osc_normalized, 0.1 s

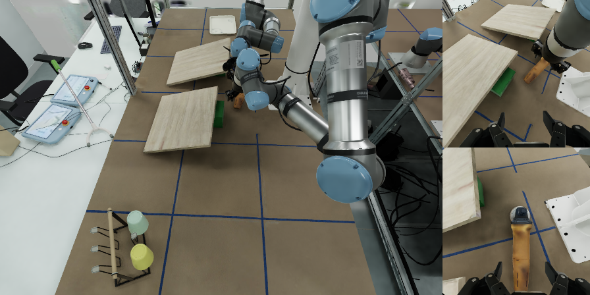R 299 73 145, -10 -34 -94, -96 27 0, 83. L 325 318 275, 5 -43 -90, -86 -47 17, 74. Camera 374 1121 1000, 3 -57 -82, -100 -3 -1

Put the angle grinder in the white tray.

[-0.001, -0.004, -0.032, 0.000, 0.000, 0.000, -0.89, 0.002, 0.036, 0.006, 0.010, 0.011, 0.018, -0.69]
